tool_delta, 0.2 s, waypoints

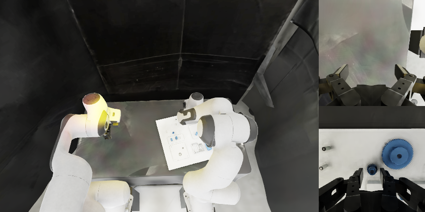R 201 1181 587, -2 100 0, 97 2 25, 33. L -297 911 400, -2 100 1, 3 1 -100, 85. Camera 1222, -2 85 52, 100 2 0

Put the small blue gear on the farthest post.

R502501502499500499499
